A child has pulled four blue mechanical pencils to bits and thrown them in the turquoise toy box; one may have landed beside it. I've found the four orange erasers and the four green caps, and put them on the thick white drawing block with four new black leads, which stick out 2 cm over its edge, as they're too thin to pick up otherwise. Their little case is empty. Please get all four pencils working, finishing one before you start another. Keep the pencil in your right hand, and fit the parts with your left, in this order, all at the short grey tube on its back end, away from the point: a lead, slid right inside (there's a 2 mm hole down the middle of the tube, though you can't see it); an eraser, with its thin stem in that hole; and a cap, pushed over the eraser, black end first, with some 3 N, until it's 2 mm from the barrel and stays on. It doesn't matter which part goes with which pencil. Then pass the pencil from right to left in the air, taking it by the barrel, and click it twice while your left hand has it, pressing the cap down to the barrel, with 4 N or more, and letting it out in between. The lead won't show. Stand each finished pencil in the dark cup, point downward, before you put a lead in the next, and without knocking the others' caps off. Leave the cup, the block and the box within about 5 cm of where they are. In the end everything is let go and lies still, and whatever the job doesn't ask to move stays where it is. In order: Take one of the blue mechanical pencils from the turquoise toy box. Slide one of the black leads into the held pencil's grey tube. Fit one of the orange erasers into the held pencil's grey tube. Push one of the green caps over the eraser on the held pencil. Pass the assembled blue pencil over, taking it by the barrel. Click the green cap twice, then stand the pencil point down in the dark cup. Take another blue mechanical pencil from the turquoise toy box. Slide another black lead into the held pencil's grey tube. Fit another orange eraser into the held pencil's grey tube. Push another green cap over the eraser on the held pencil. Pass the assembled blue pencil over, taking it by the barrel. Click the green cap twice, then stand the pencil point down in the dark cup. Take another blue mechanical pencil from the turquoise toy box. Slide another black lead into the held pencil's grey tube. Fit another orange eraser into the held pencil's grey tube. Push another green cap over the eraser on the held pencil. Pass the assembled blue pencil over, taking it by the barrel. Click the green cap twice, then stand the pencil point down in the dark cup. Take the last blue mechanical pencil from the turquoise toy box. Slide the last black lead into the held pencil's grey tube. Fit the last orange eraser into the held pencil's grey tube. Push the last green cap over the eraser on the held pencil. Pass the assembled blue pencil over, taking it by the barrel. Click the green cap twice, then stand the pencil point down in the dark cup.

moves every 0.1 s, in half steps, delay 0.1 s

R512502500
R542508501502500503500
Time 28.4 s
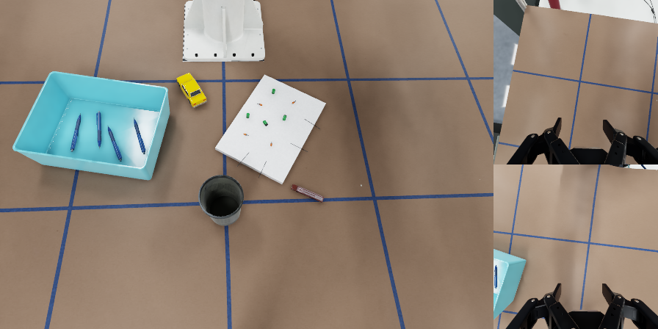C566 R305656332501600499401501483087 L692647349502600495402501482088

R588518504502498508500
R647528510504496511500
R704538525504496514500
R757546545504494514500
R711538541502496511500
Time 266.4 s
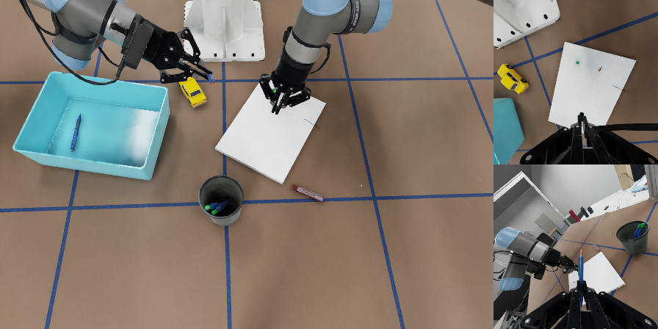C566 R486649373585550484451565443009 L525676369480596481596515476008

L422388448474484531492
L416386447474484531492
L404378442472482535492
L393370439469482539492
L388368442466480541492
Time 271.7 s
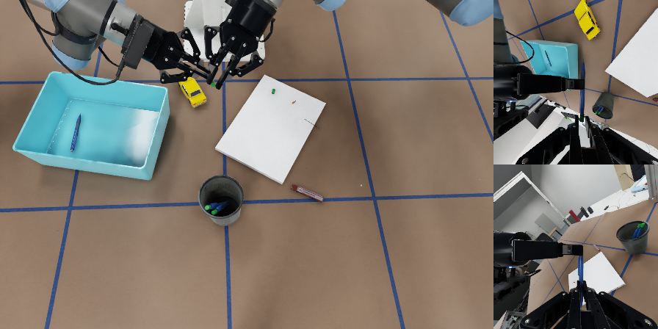C566 R486649373585550484451565443009 L488637357452566442586549484022

L497510511519510496500
L496512514525514495500
L496512514529516495500
L496514514529516495500
L496514514529516495500
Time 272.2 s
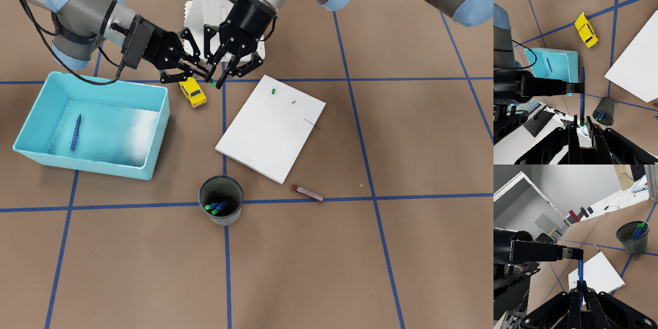C566 R486649373585550484451565443009 L487638359450571451586549484024

L498512513527514494500
L497510511525514495500
L497510511523512496500
L498508508520512495500
L498508508519510496500
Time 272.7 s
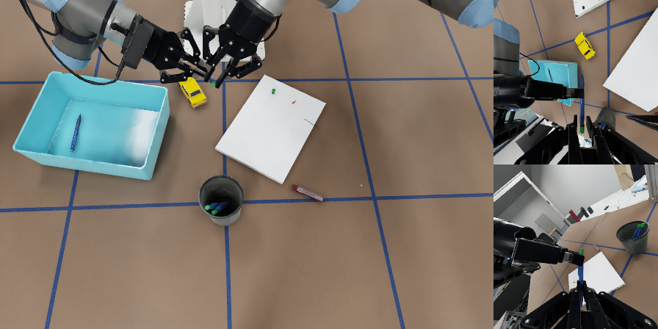C566 R486649373585550484451565443009 L487640362449579466586549484024

L499506505517510497500
L499506505514508496500
L499506505512506497500
L499504503511506498500
L499504503511506498500
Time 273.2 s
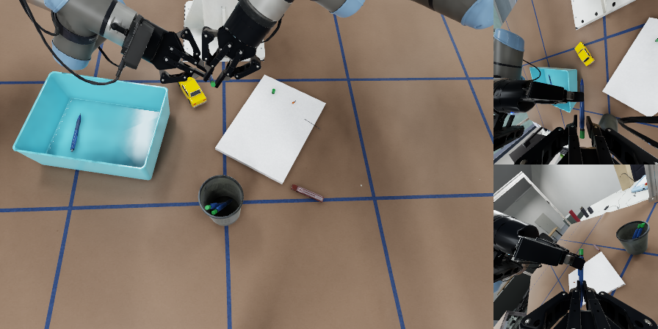C566 R486649373585550484451565443009 L486641363448582475586549484024

L499504503511506498500
L499504503512506497500
L500506504512506497500
L500506504512508497500
L499506505512508497500
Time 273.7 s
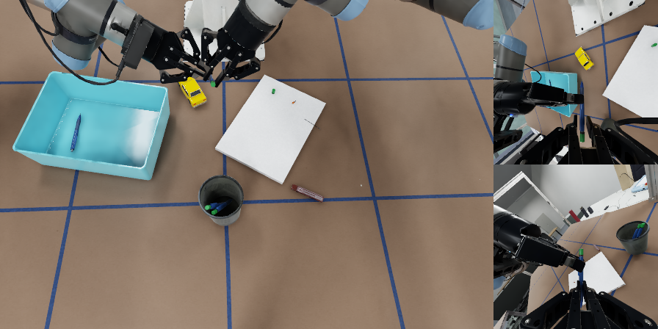C566 R486649373585550484451565443009 L486642364448584482586550485024

L498504504512508497500
L499504503510506497500
L498502501508504498500
hold
hold
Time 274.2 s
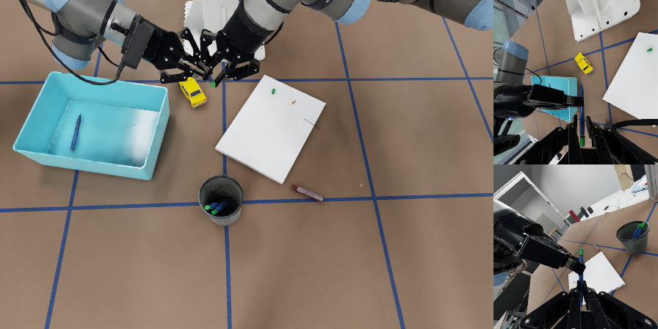C566 R486649373585550484451565443009 L486643365449585489586549484024

hold
hold
hold
hold
hold
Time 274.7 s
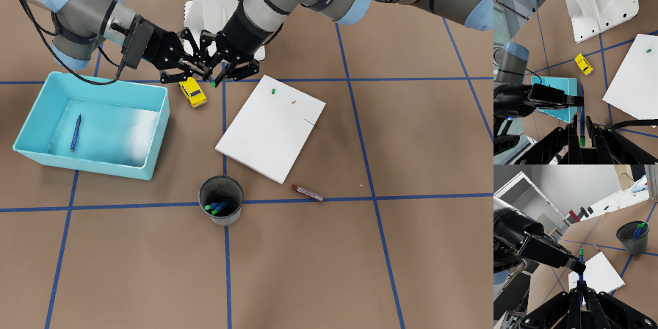C566 R486649373585550484451565443009 L486643365449585490586549485024

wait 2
L500500500500500500476
L501500502500500500476
L501500502500500500476
hold
L501500502500500500489
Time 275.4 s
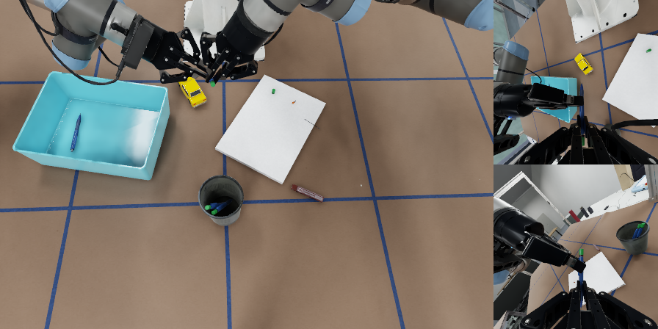C566 R486649373585550484451565443009 L486643365449585490586549485011

L501500502500500500490
L501500502500500500490
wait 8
R500502500500500500515
R500502500500500500515
R500502500500500500515
R500502500500500500515
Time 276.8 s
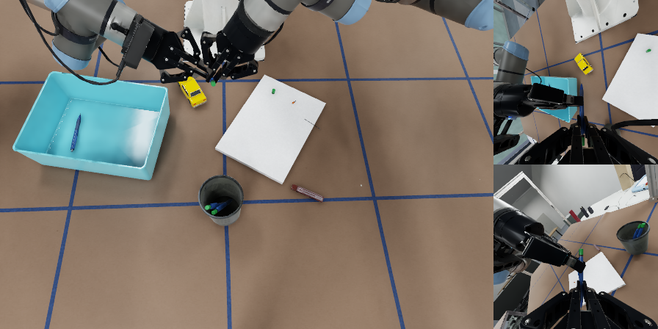C566 R486649373585550484451565442012 L486643365449585489586549485011

R479478503500500500508
R460452507
R460452507
R468460505
R481474504
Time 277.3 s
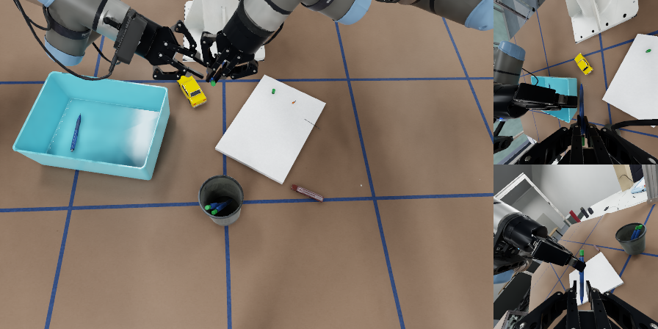C566 R483645373585550484451565442024 L486643365449585490586549485011

R489486502
R496494500
hold
hold
R504504500
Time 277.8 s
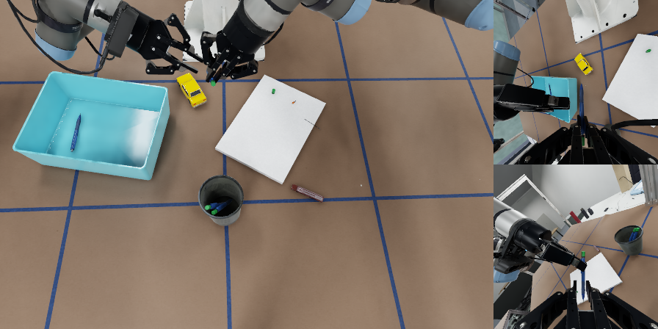C566 R481642374585550484451565442024 L486643365449585490586549485011

R504504500
R504504500
R503504501
hold
hold
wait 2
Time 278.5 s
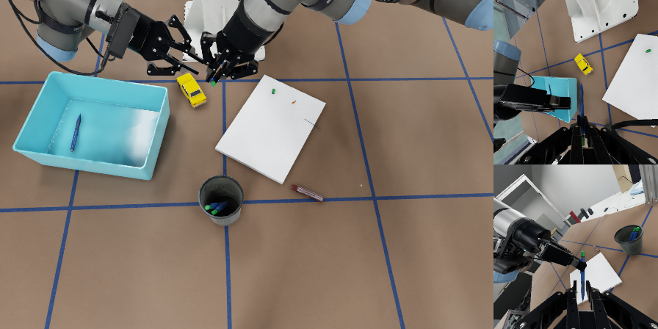C566 R481643374585550484451565443024 L486643365449585490586549485011

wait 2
R496488498508510509476 L499500498493502500490
R492478498516520516476 L499500498488504500490
R490468494524530525476 L499498498474510499490
R489464493527538531490 L500496500463514500490
R488462491531542533489 L500496500455516498490
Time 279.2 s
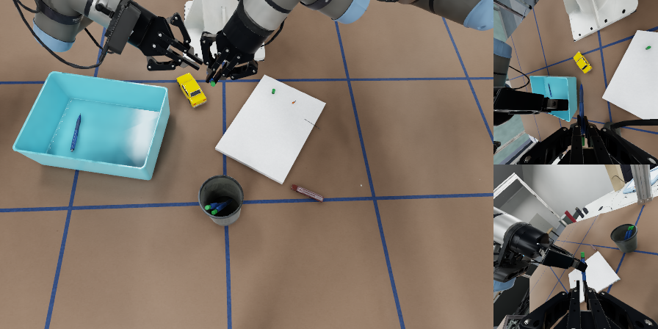C566 R481641373581556482444565449006 L486643365449585486586548481011

R489460488532542535500 L500494500451518499490
R492460486532542535500 L500494500448520498490
R494460482532542535500 L500492500445520497490
R495462480530544536500 L499492498443520498490
R497464479530544536500 L499492498443520498490
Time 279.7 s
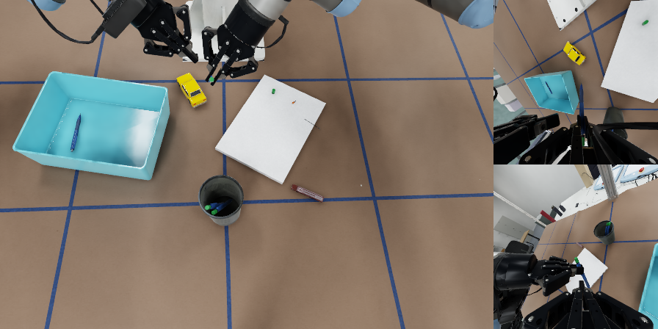C566 R480636372565572476424560474000 L486643365448580470583540461011

R500466477530544536500 L500490500443520498490
R502468476532544535500 L500490500443520498490
R505470476532544535500 L500490500445520497490
R508472477531542533500 L500490500446518499490
R506478483525534527500 L500492500458514499490
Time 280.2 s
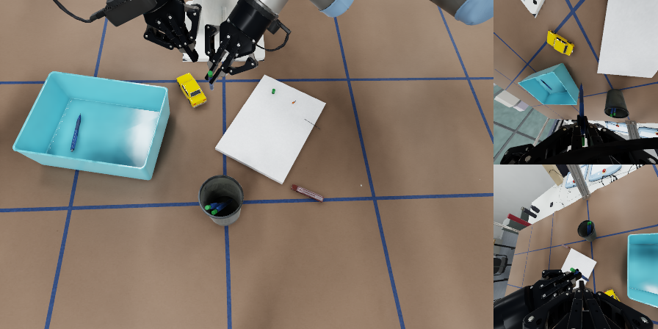C566 R480631368544587477411546502000 L486642364445569453578525443011

R507484484522532526500 L502494499460514498490
R508486486521530525500 L502496499462512499490
R508488486520528523500 L502496499467512498490
R511490487520528523500 L500496500467510498490
R511492487519526521500 L500496500471510498490
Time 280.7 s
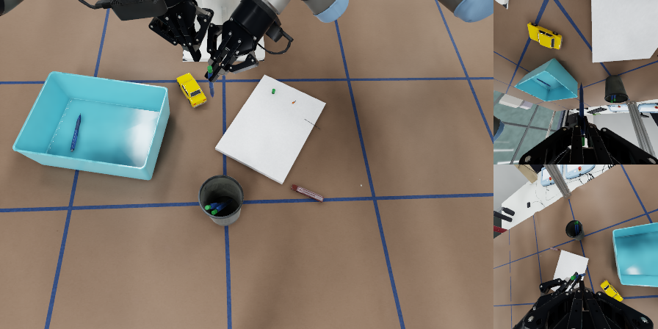C566 R482629366528594482408532521000 L486641364441558444574511434011

R512492489519526521500 L500498500471510498490
R510494490515522517500 L500498500477508500490
R509496492515520517500 L500498500484506500490
R510496494513518515500 L503498501490504499490
R510498494512518514500 L503498501
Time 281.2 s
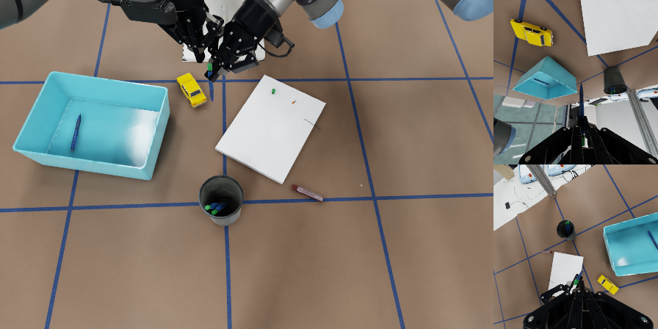C566 R483628365517598488408520535000 L486640364439551439571501429011

R510498494512516514500 L503500501
R509498495511516512500 L500500500
R509498495509514511500
R507498496508514509500
R507498496508512509500
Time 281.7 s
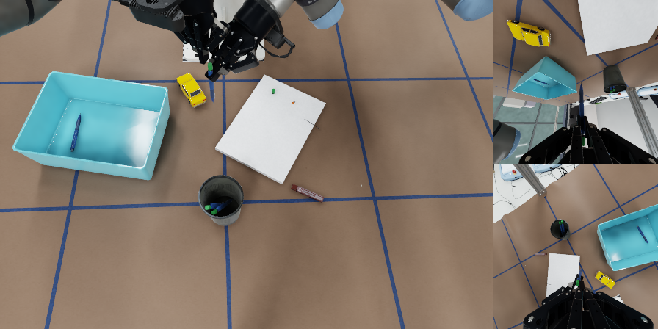C566 R485628364509599493411511543000 L486640364439550439570500429011

R507498496507512508500
R505500497507510508500
R505500497507510508500
R506500499507510508500
R506500499507510508500
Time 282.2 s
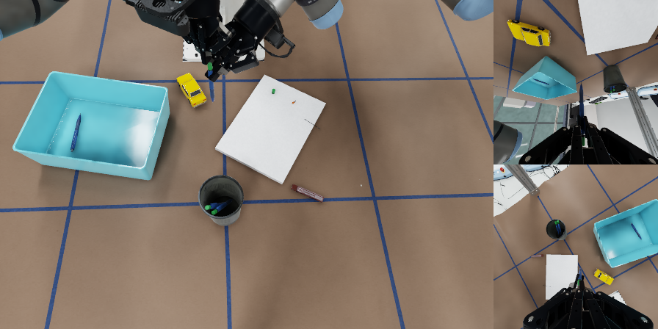C566 R486628364505600496413506548000 L486640364438550439570500429011

R508500498507510508500
R507500496507510508500
R505500497506508506500
R503498498505506504500
R502498496502504503500
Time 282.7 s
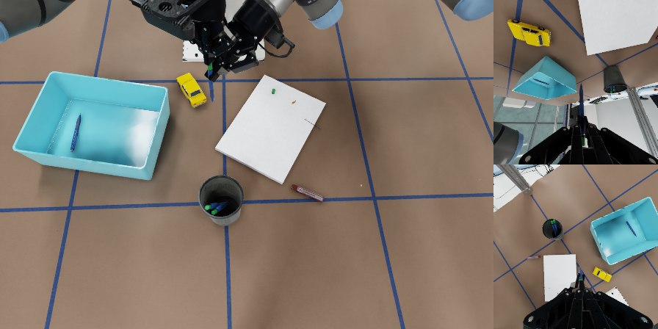C566 R487629364501600500415501552000 L486640364439550439570500429011

hold
hold
hold
hold
hold
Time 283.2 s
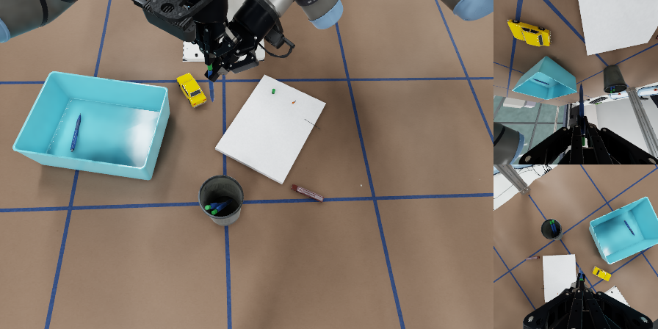C566 R487629364500600500415499553000 L486640364439550439570500429011

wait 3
R499502503
R499506503
R499508503
R499510503
R499512503
R499512503
R499512503
R499512503
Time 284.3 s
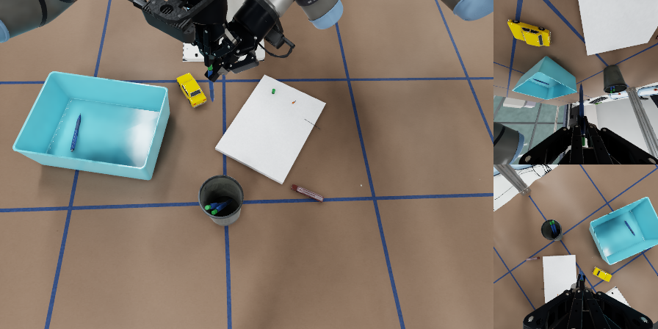C566 R487629364500600500416500554000 L486640364439550439570500429011

R499512503
R501512502
R501512502
R502512503
R500512504
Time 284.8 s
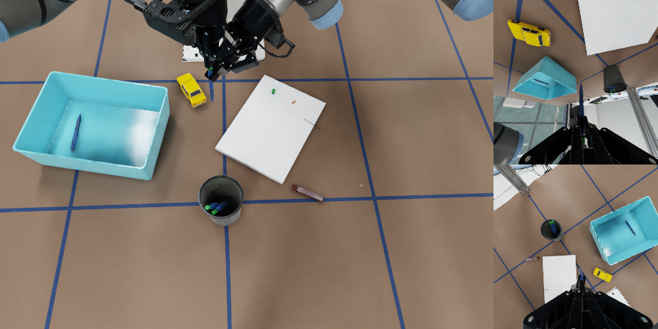C566 R487630364500600500416500554000 L486640364439550439570500429010

R500510504
R499510503
R499508503
R499506503
R499506503
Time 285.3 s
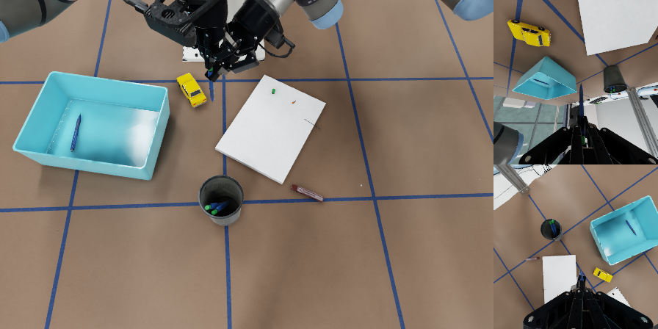C566 R487631364500600500416500554000 L486640364439550439570500429010

R499504503
R499504503
R499504503
R499504503
R499504503
R499502503
R499502503
R499494503
R499484503
R499484503
R499486503
R500488500
R500490500
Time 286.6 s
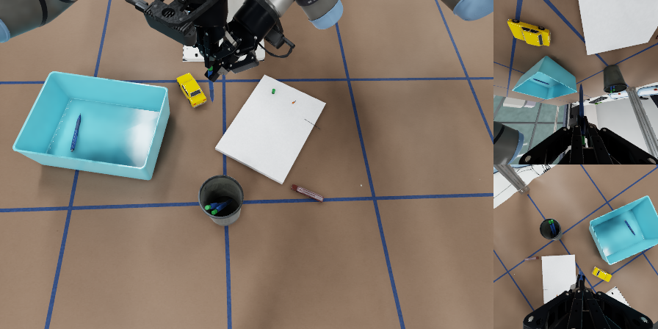C566 R487631364499600500416499554000 L486640364438550439570500429010

R502494499
R502498499
R502500499
R501502497
R501504497
R501506497
R499508498
R499510498
R497512499
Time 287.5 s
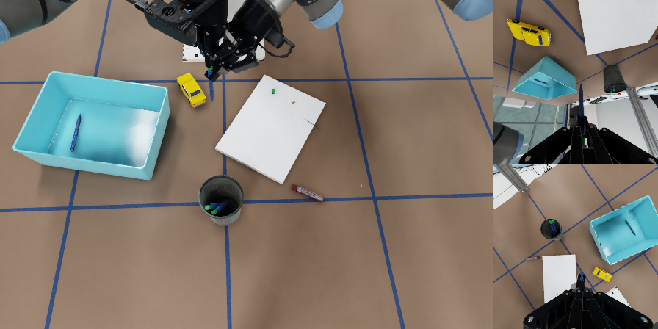C566 R487630364500600500415500553000 L486640364439550439570500429010

R498510501
R498510501
R498508501
R498508501
R498506501
R498506501
R498506501
R498504501
hold
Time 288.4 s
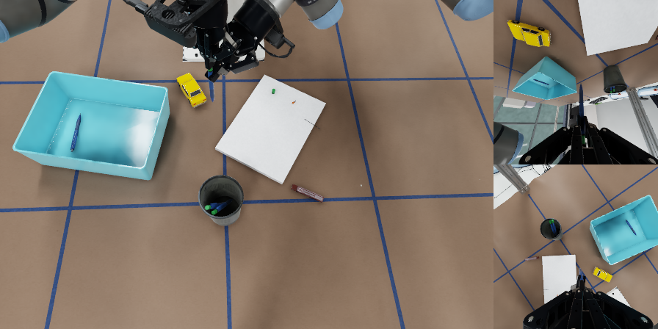C566 R487631364500600500415500553000 L486640364439550439570500429010

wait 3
R486472499501500502522
R471442498501500502522
R433418500502486503522
R402396499502468503522
R415414501501470502510
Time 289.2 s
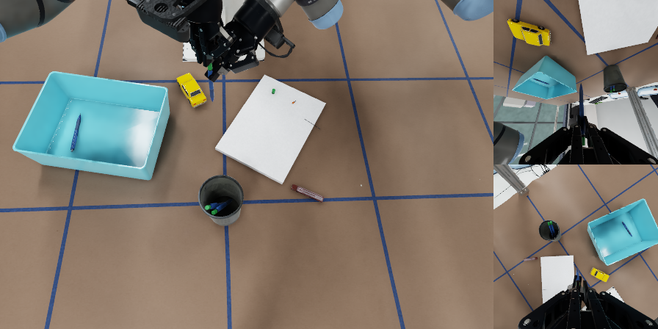C566 R483627364499600501415498552017 L486640364438550439570500429010

R436438500501476502500
R461464500500486500500
R479480500500492500500
R490490499
R495494499
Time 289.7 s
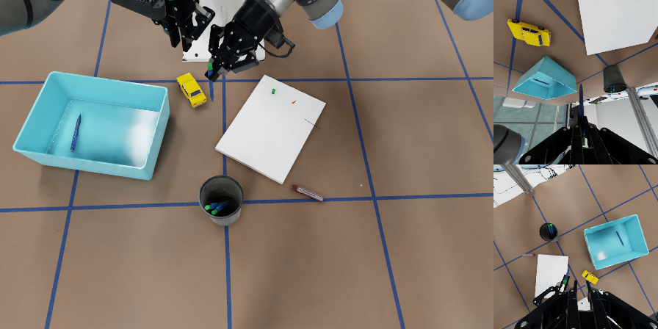C566 R475619364498600501409497542022 L486640364439550439570500429010

R497496499
hold
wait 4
R496510498
R479534491500496500500
R452570481499490503500
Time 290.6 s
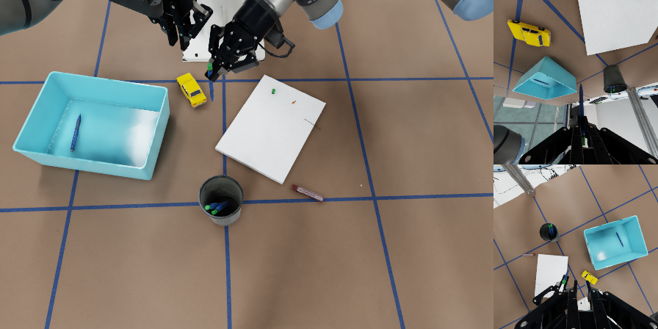C566 R474618364498600501409498541022 L486640364439550439570500429010

R415610473499482503500
R376648466500476504500
R335676466500470504500
R362642474500474504500
R334650481500472504500
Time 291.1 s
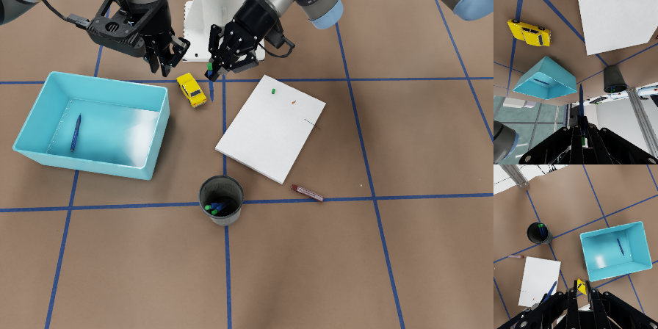C566 R460635360496600501406496533022 L486640364438550439570500429010

R308654491500468504500
R270662502500464504500
R311626505502470503500
R297618516502470503500
R291604526502470503500
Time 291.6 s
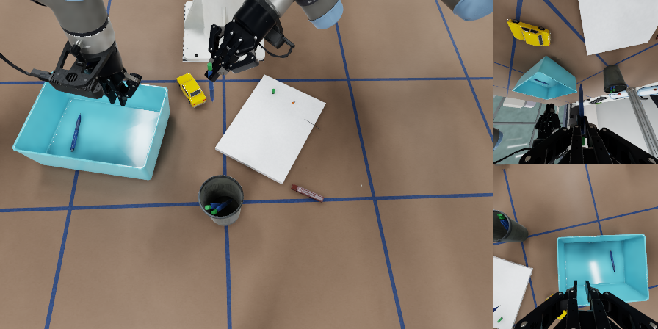C566 R432658359494600500402494517022 L486640364439550439570500429010

R283594536502468503500
R287580543502470503500
R314562543502474503500
R359542536500480504500
R408524525499486503500
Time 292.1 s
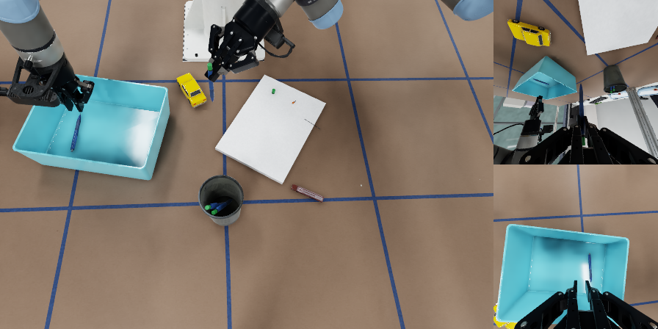C566 R401672364492600501400492503022 L486640364439550439570500429010

R446512515499492503500
R473506509
R489502504
R495500503
hold
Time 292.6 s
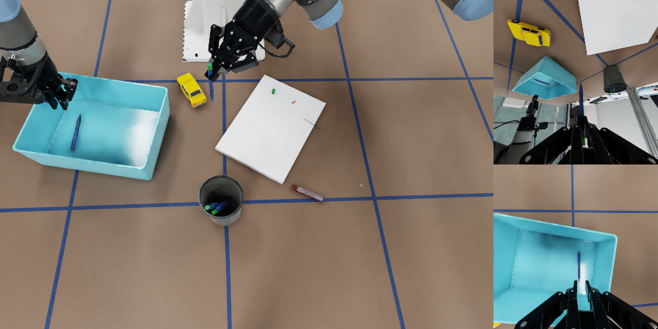C566 R392674366490600500400490498022 L486640364439550439570500429010

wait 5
L495512471504498495490
L483538392514490485490
L482558286528476472490
L484550301525478476490
L504538232537466469490
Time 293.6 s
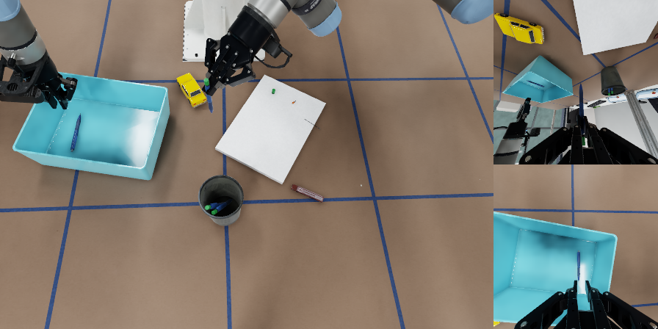C566 R392674366490600500401490498022 L484644354444556440573499431010

L511520295529472478490
L531496267535464477490
L537480296531464482490
L531478346524472486490
L522480399516480491490
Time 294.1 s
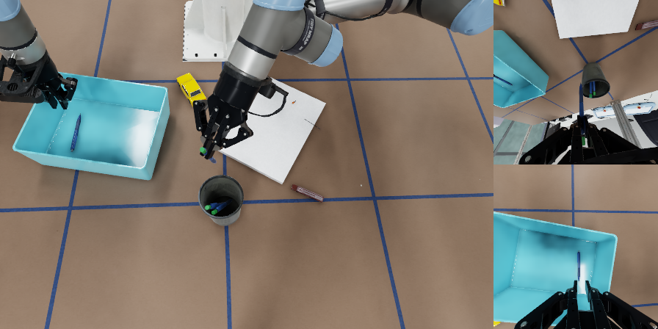C566 R392674366490600500400490498022 L486648319462573443583500444010

L512486445509490495490
L506492474503494498490
L502494487
L500496493
L498498497
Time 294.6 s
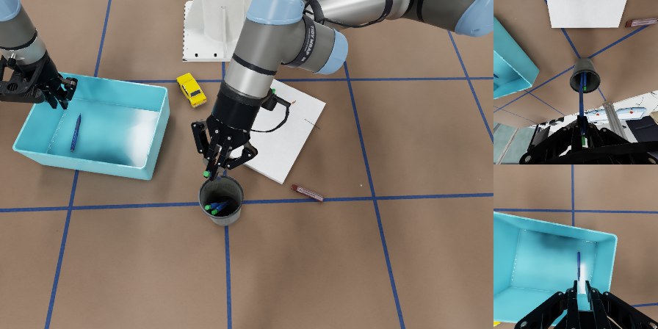C566 R392674366490600500400490498022 L488646310468577444587500450010

hold
hold
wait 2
L497538499
L496622498
L500706504
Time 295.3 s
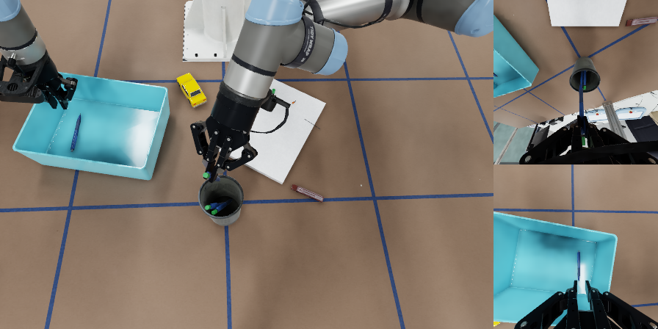C566 R392674366490600500400490498022 L488647309468576444587500450010

L505728509
L509684511
L509624511
L508570509
L506538506
